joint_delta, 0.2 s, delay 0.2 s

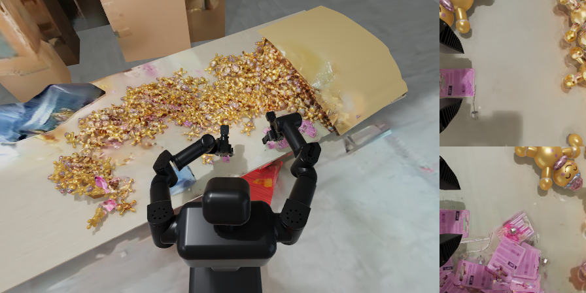R joints -79 -29 77 -46 -76 71 2, 609 -290 44, 24 7 -97, 27 -96 0, 56. L joints -66 15 -73 -72 131 40 77, 516 -4 47, 25 -2 -97, -7 -100 0, 58. Camera -180 15 1346, 50 1 -87, -1 -100 -1

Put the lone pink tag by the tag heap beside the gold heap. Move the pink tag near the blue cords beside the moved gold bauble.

R490507517532522492538499 L467482450529525476479499
